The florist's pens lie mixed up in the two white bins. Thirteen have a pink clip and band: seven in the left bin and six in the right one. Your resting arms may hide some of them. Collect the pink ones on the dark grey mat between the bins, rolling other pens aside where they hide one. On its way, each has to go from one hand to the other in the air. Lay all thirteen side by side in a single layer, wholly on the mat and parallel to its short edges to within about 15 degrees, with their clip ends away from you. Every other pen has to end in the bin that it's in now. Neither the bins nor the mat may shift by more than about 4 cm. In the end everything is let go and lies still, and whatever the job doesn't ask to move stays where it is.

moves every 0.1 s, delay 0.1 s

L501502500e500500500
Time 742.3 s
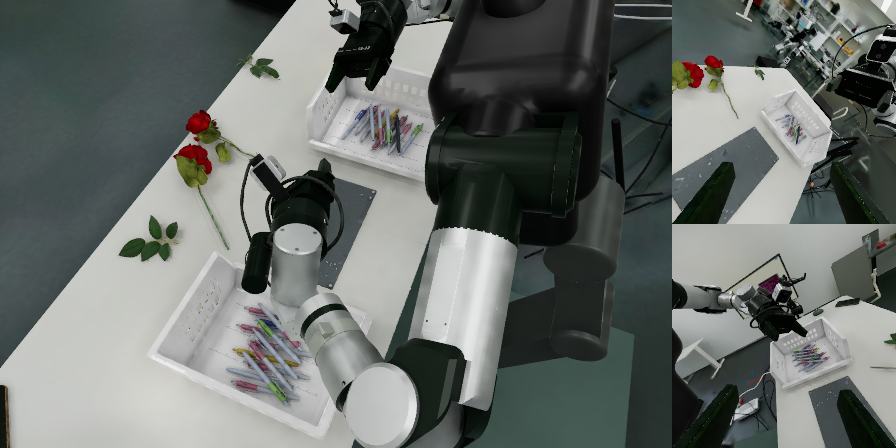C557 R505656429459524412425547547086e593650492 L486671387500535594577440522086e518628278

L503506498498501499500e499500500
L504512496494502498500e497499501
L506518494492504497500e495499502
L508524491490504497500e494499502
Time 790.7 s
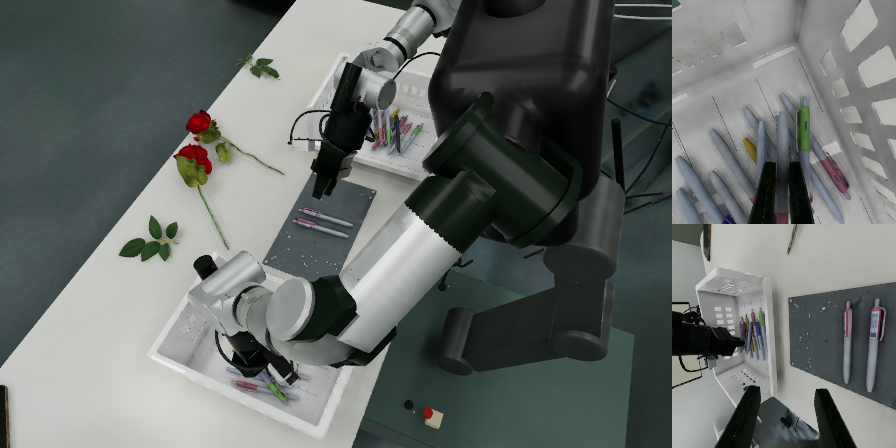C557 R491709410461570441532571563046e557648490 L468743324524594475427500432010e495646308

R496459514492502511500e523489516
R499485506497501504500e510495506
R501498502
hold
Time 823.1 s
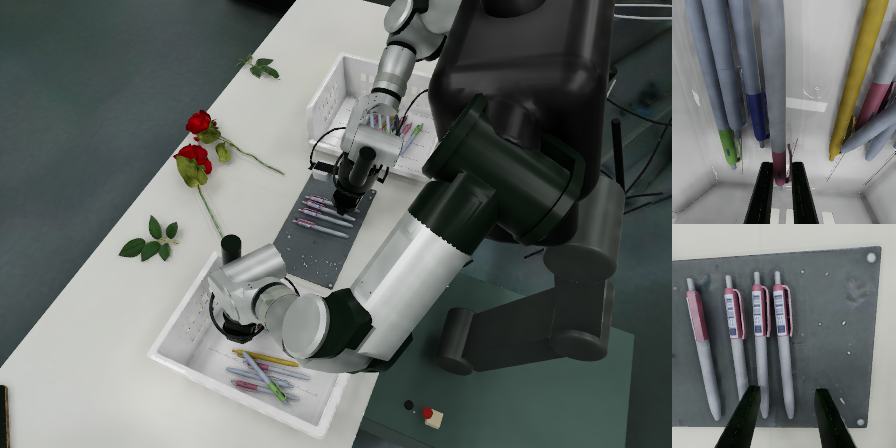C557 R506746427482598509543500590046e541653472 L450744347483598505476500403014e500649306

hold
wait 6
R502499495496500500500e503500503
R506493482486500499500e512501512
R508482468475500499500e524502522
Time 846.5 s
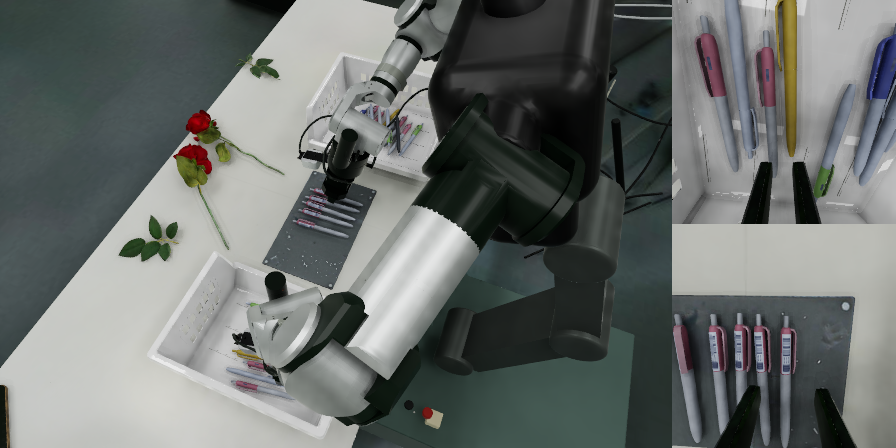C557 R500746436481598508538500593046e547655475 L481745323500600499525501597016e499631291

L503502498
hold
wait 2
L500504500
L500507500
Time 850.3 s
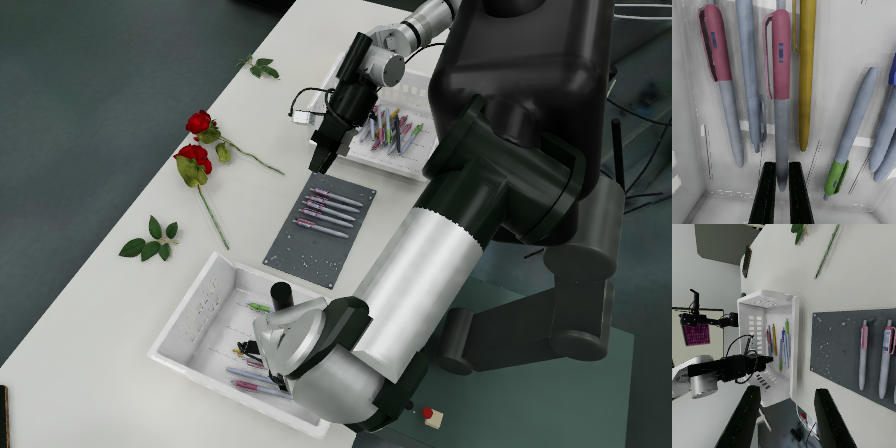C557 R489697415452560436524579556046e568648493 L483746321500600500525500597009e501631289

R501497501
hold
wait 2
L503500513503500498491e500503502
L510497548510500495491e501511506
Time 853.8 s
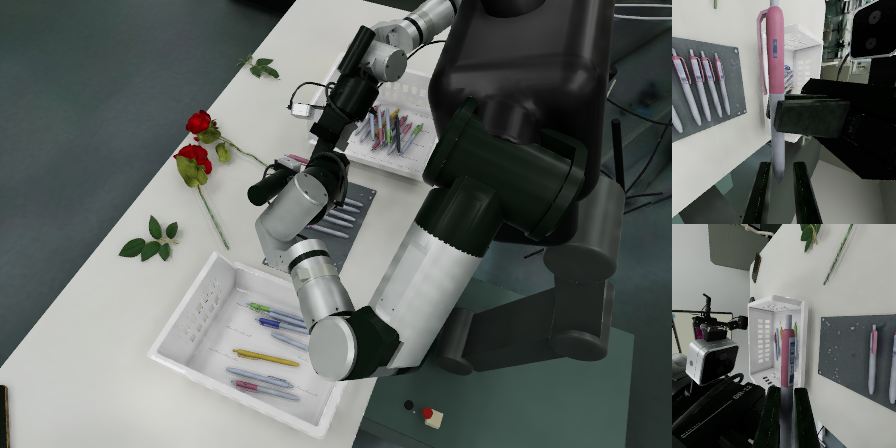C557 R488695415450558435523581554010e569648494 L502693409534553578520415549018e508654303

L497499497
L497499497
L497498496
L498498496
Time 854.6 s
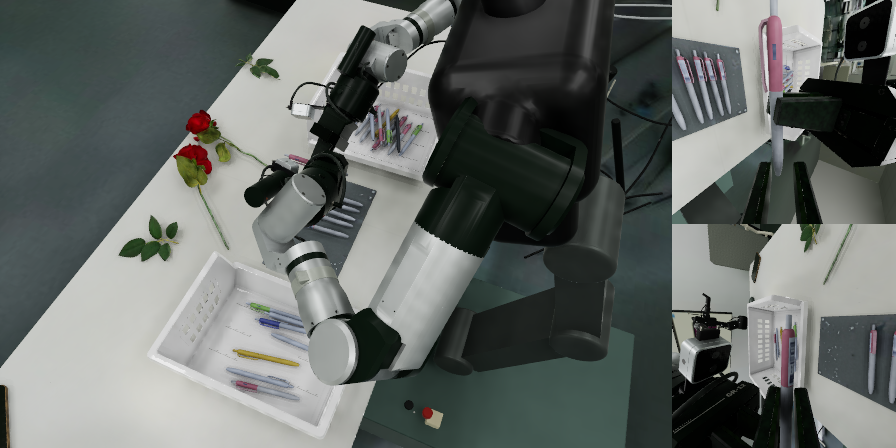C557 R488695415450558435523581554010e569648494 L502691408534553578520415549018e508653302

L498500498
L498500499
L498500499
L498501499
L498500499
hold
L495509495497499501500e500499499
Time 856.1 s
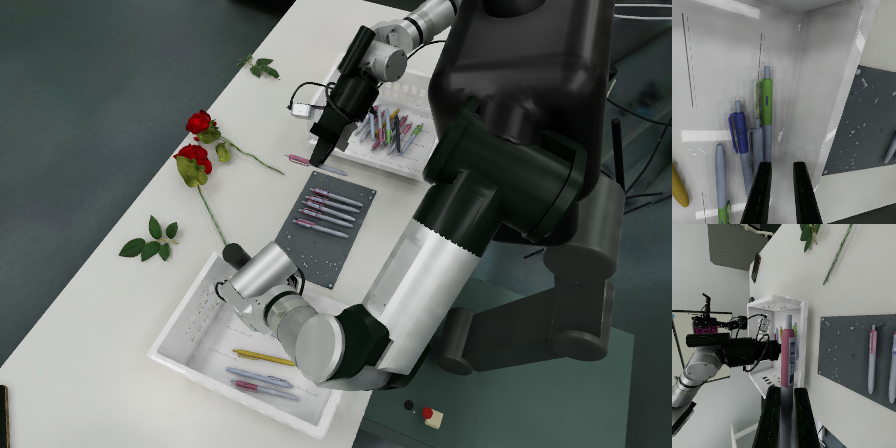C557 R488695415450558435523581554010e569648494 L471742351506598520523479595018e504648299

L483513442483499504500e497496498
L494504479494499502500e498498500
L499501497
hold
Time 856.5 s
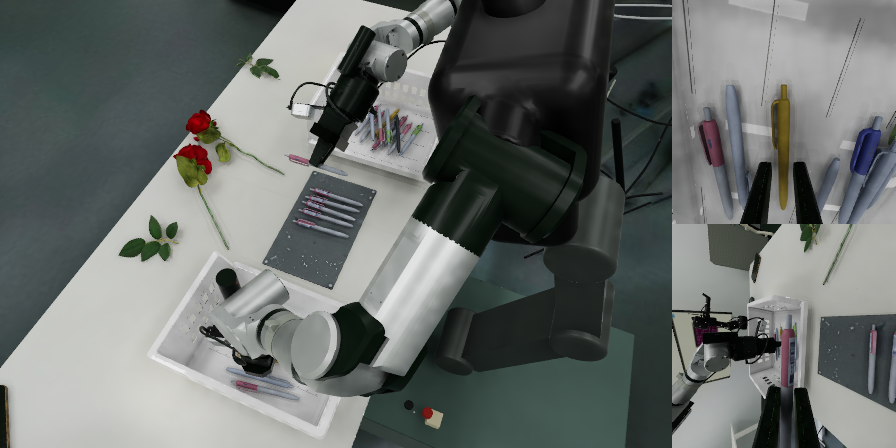C557 R488695415450558435523581554010e569648494 L464747330500600500521500598018e503646298

hold
hold
R502510501502500498492e498501499
R508537503510498492492e491505493
R516567506519497485492e481510486
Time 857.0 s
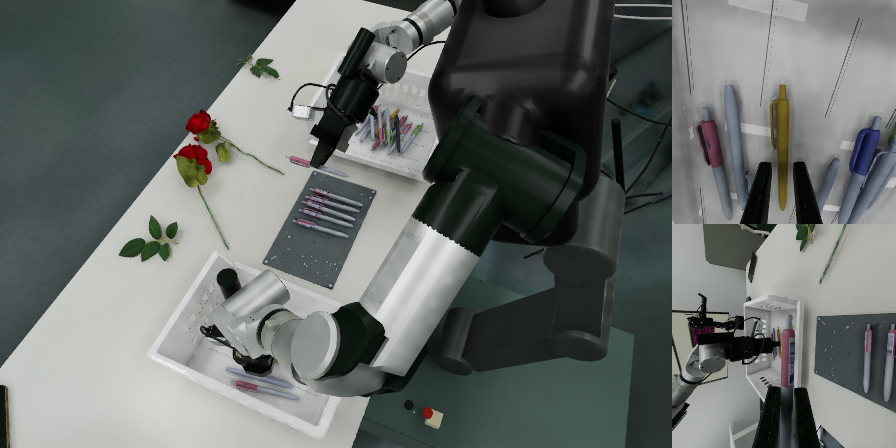C557 R489699416452562438526578558010e568649493 L465747330500600500521500598018e503646298

R523585514527497482492e474512480
R526587527534496482492e470512477
R522576540538497485492e469510475
R513555545537497491492e471507476
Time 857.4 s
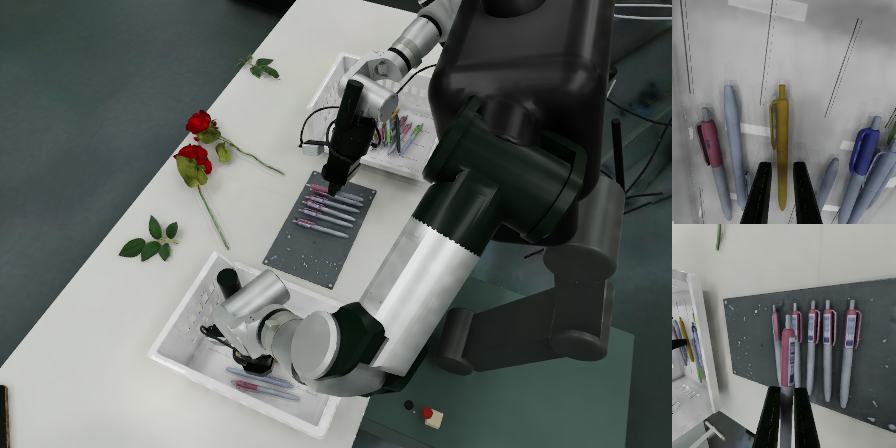C557 R498730424472590465538544582010e560653487 L465747331500600500522500598018e503646298

R505534541531497495492e477504480
R499516526519498499492e485502487
R498505508507499500492e494500495
hold
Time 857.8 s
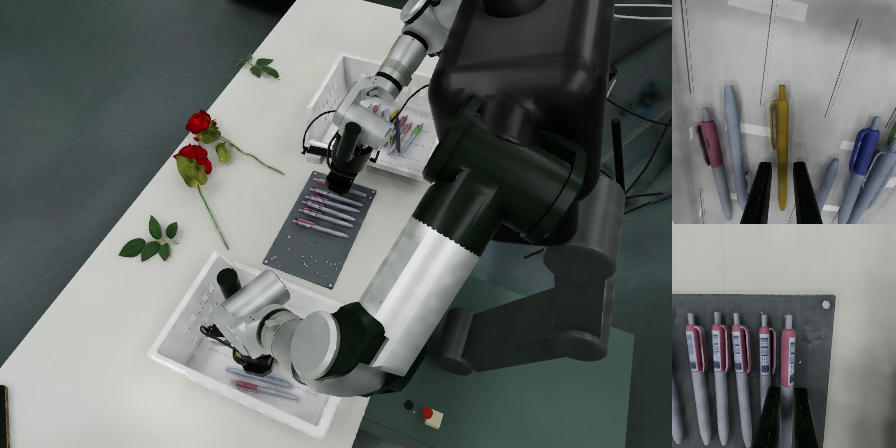C557 R502747441481598508538500593010e550655479 L465747331500600500521500598018e503646298

R499499498
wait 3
R500503499 L499504500
R501506500 L499507500
R502507501 L501508501
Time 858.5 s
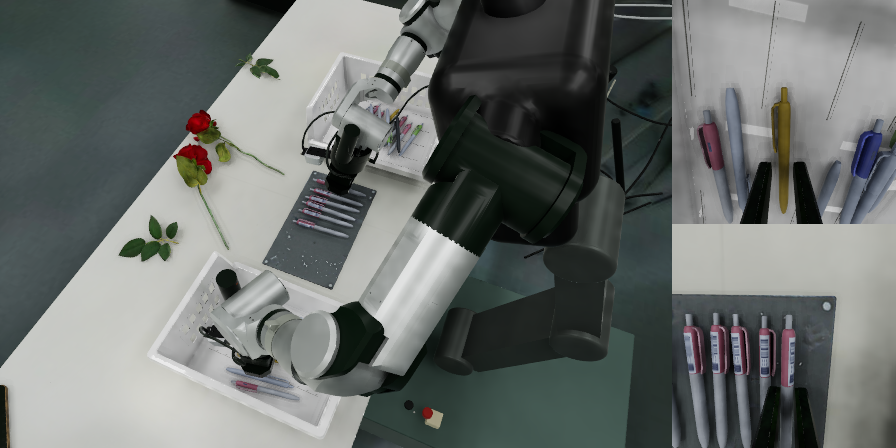C557 R501748441481598508538500593010e550655478 L464748330499600500521500598018e503646299

R502507501 L501508501
R501506501 L501506501
R501503501500500500514 L501503501500501499482
R501501500500500500506 L501501501500501499482
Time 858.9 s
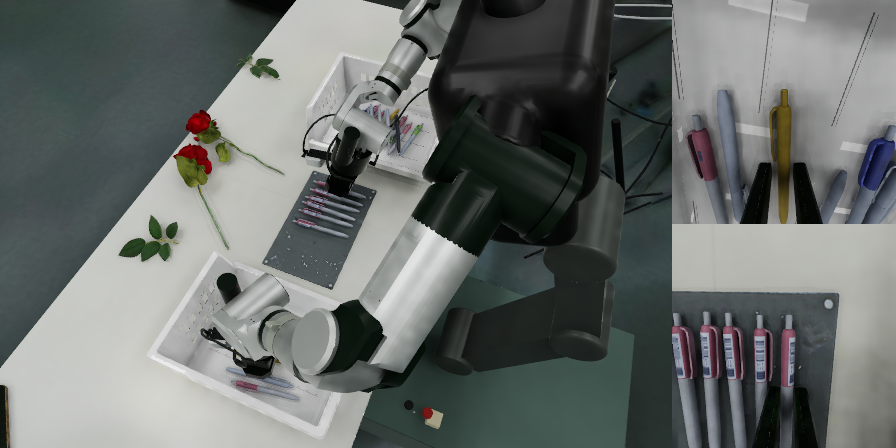C557 R501750441481598508538500593011e550656477 L464751330500600500522500598014e503648300

L501501501500500500491
L502501501500500499491
L502501501500500499491
hold
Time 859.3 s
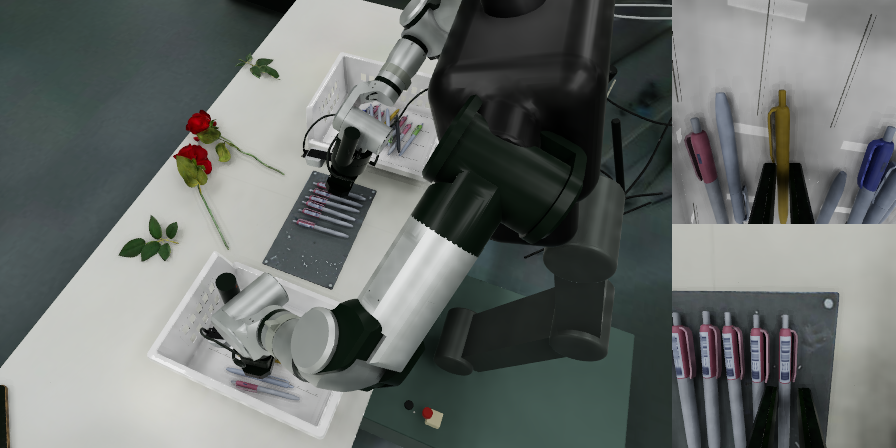C557 R502750441481598508538500593016e550656477 L464751331500600500522500598010e503648301

hold
R500497500 L502494500
R500493500 L502488500
R500490501 L498485498
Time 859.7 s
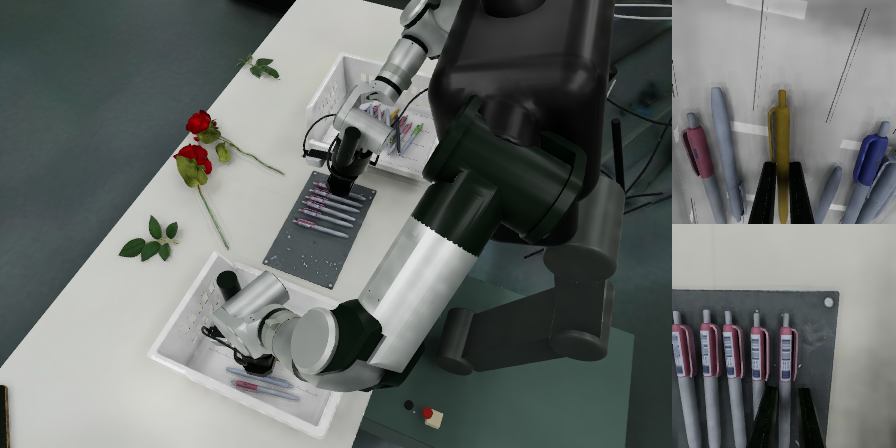C557 R502749441481598508538500593016e550655477 L465749331501600500522500598010e503647300

R499493501 L498491498
R498496500500500501531 L498497498
R499496500500500500531 L499499498
R499496501500500500518 L499499498
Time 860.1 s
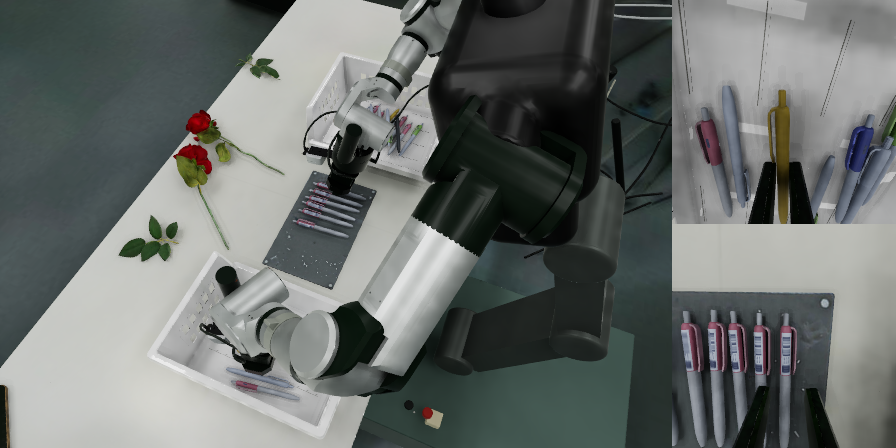C557 R502747441481598508538500593036e550655479 L465747331500600500522500597010e503646298

R499495501 L499499498
R499496500 L499499498
R498498500 L499499498
R498499501
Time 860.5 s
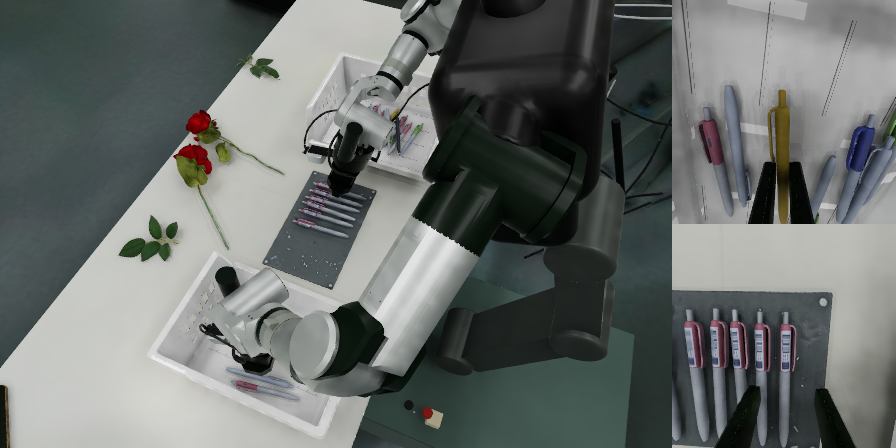C557 R502746441481598508537500593046e550654479 L464746331500600500522500598010e503646298

R498499501
R498499501
R498499501
hold
hold
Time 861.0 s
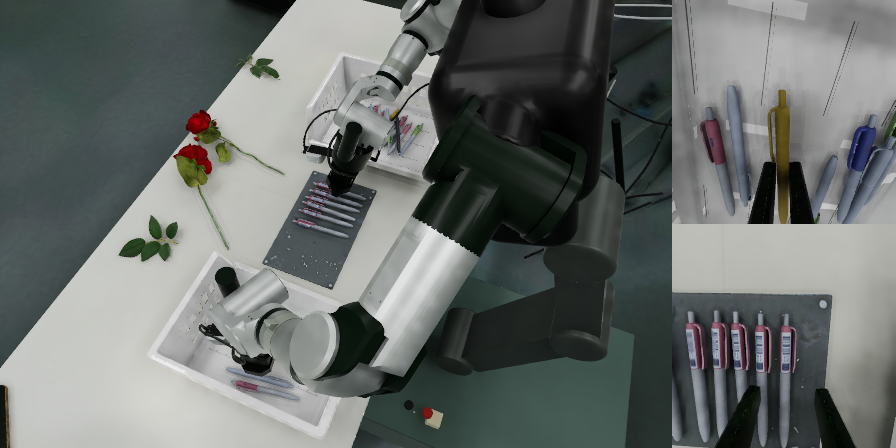C557 R502746441481598508537500593046e550654479 L464746330500600500522500598010e503645298

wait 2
L501500503500499500491e500500500
L504499511500496500491e498499501
L509498519500493500491e495498503
L513497524500492500491e494498504
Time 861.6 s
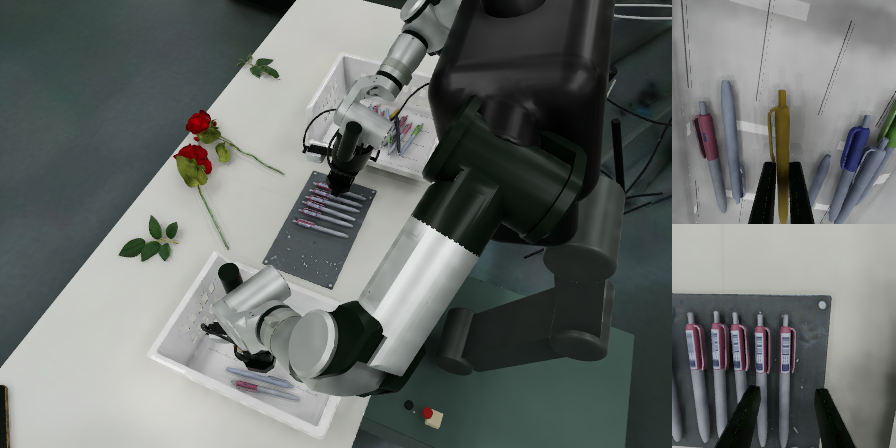C557 R502746442481598508538500593046e550654479 L466746333500600500516500599010e502645299

L514497523500493500491e494498504
L513498519500494500491e495498503
L508498512500496501491e496498502
L503499505e498499501
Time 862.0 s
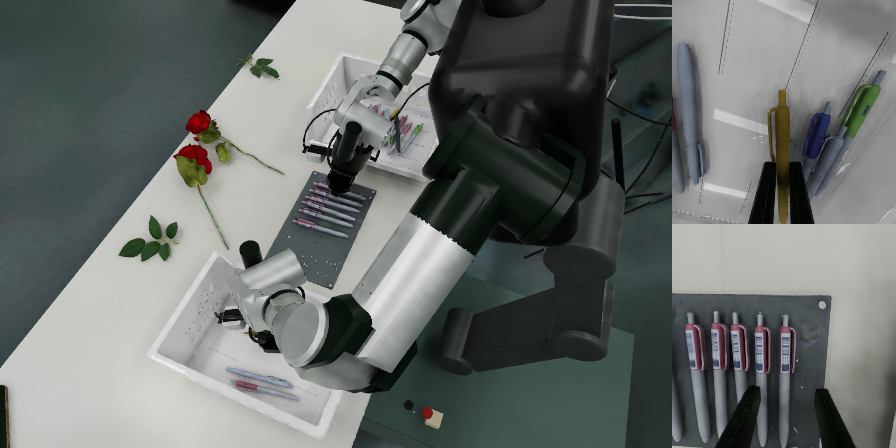C557 R502746442481598508538500593046e550654479 L471745342500600500505500600009e500645300

hold
hold
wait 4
L500502500
L500504500
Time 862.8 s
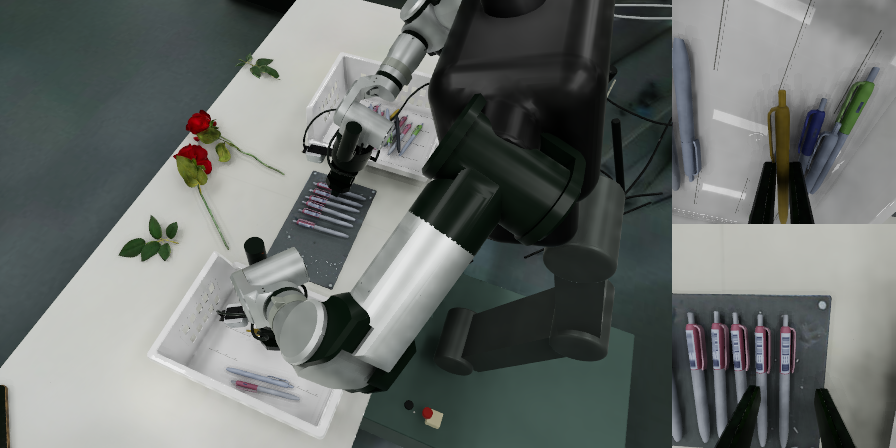C557 R502746442481598508538500593046e550654479 L472745342500600500504500600009e500644300

L500505501
L500505501
L500503501500500499514
L501501501500500499505
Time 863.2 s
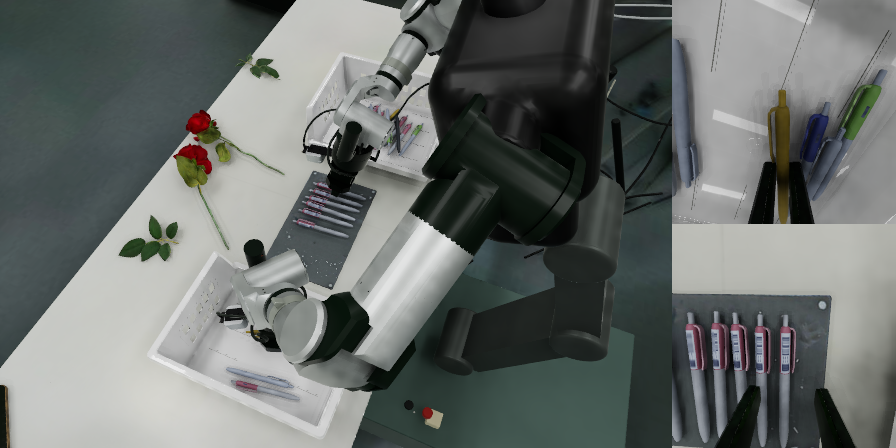C557 R502746442481598508538500593046e550654479 L471747342500600500504500600011e500645301

hold
hold
hold
hold
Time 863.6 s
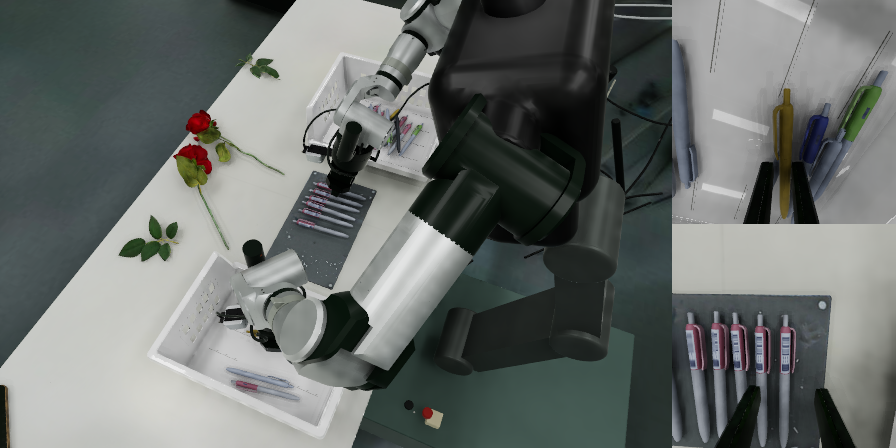C557 R502746442481598508538500593046e550654479 L471747342500600500504500600014e500645301

hold
L501495500
L500490500
L499490498500500501485
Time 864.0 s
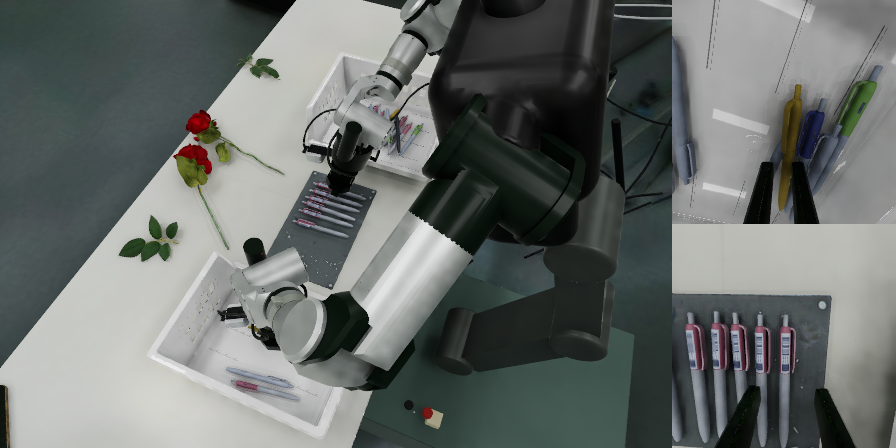C557 R502746442481598508538500593046e550654479 L472745343501600500505500600014e500645301

L499493498500500501485
L499497498
L499499498
hold
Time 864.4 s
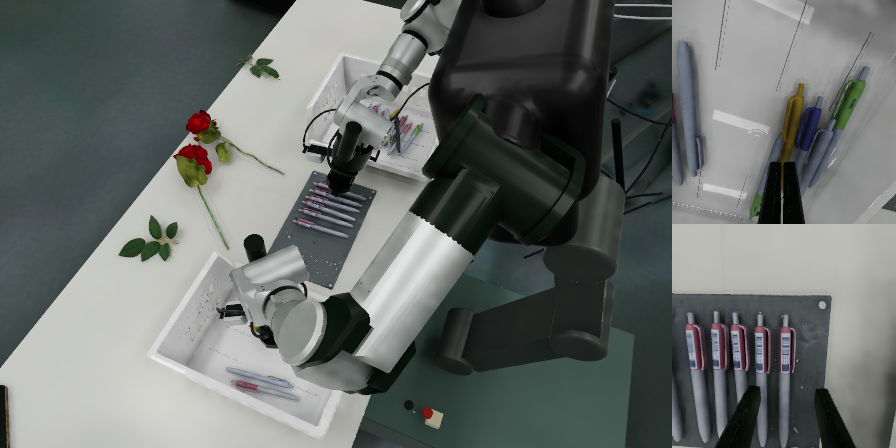C557 R502746442481598508538500593046e550654479 L472743343500600500505500600000e500643299

hold
L499499498
L499499498
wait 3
L502501492500503500500e501496496
L508503472500510500500e504487484
L518504449499518500500e508476473
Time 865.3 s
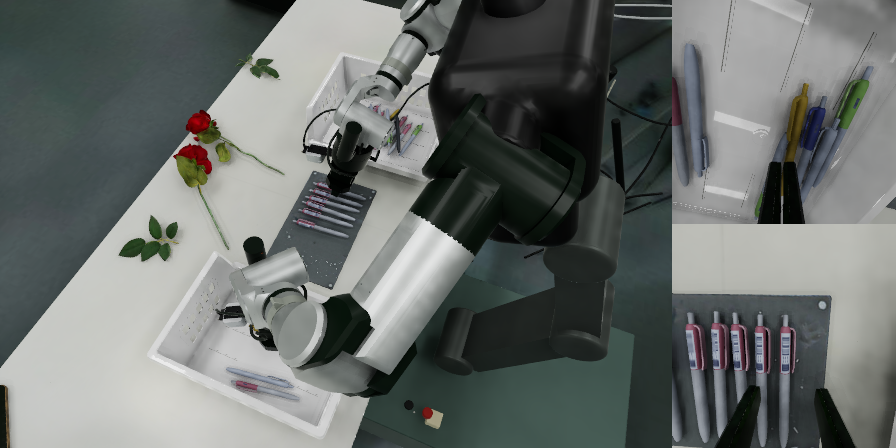C557 R502746442481598508538500593046e550654479 L472743340499600501509499600000e500641297

L526501437499521500500e510468468
L528498442499519499500e510468473
L521497460499512499500e506478483
L510499484500505499500e503491494
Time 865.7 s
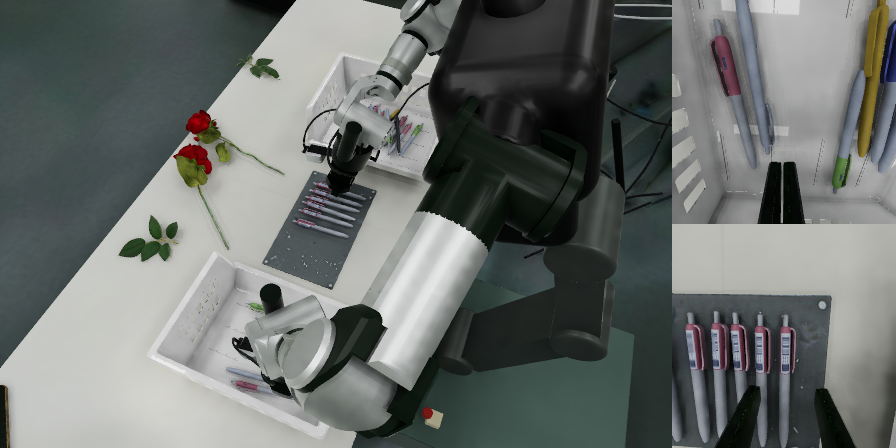C557 R502746442481598508538500593046e550654479 L481743318499600500536500593000e503631287

L503500497
hold
hold
hold
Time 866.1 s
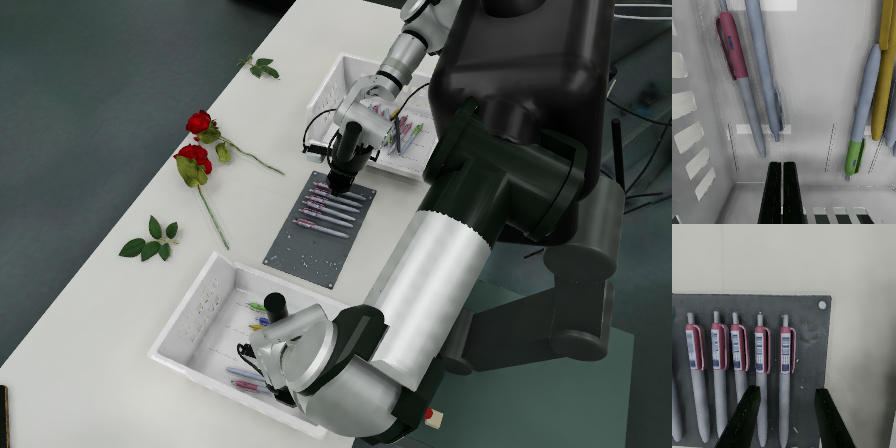C557 R502746442481598508538500593046e550654479 L483743315500600500538500592000e504629285

L499506500
L499512500
L501515502
L500510503
L500509502
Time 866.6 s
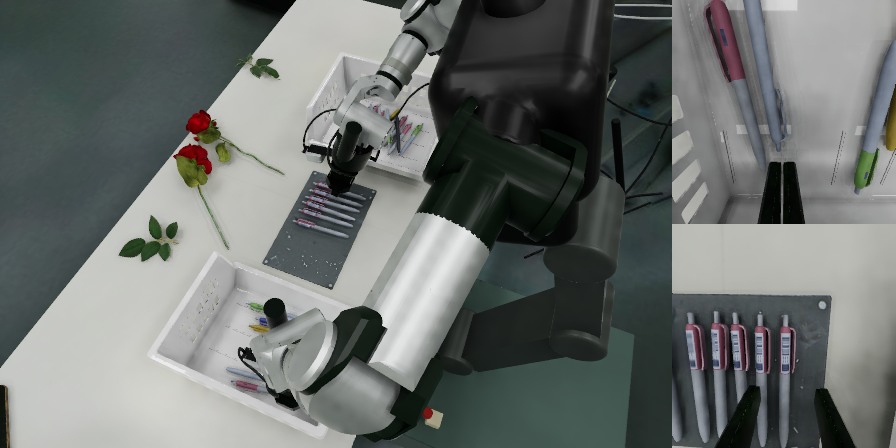C557 R502746442481598508538500593046e550654479 L482747315500600500538500592000e504632287

L499511502
L495507504
L490502506
L488500506
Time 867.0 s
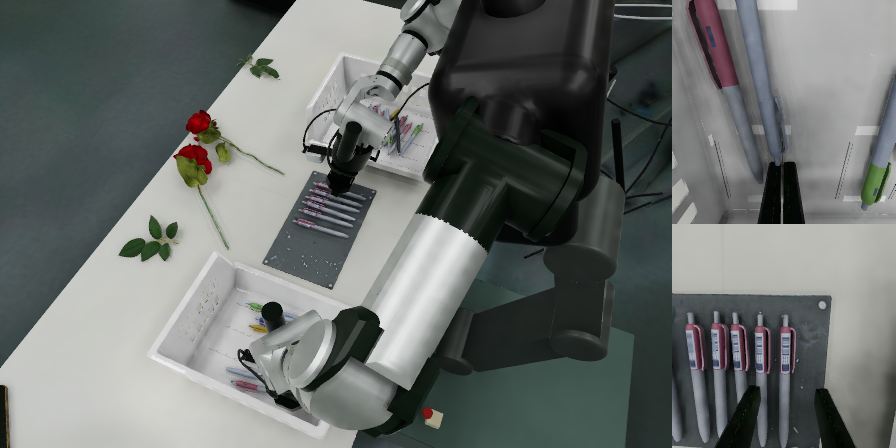C557 R502746442481598508538500593046e550654479 L481750315500600500538500592000e504635289

L489500505
L490500505
L491500504
L492500504
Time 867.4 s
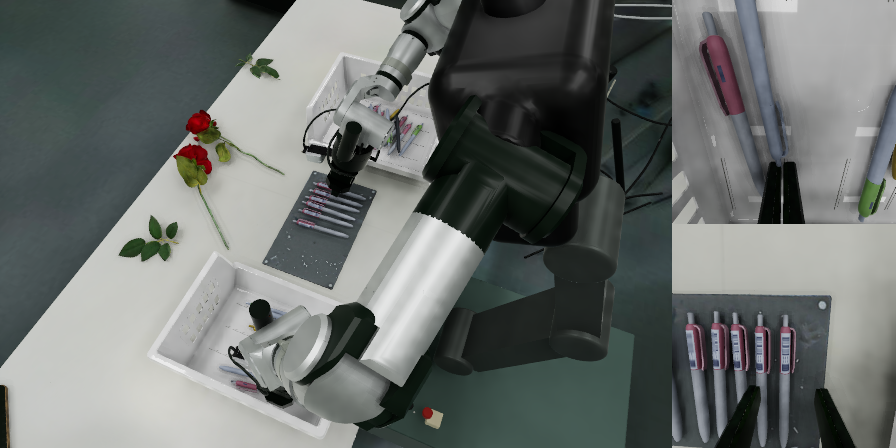C557 R502746442481598508538500593046e550654479 L477750317500600500538500592000e502635290

L492500504
L492500504
L493500504
L495500504
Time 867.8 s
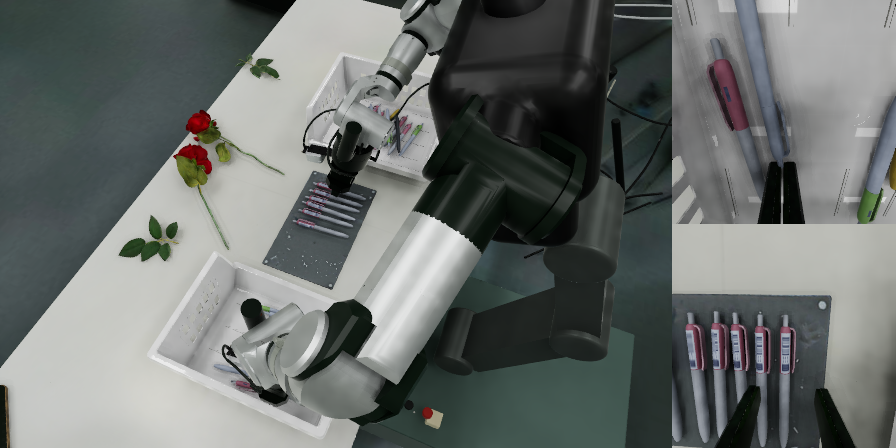C557 R502746442481598508538500593046e550654479 L474750317500600500538500592000e501636292

L499494503
L501488502
L500490500
L501493499499499500540
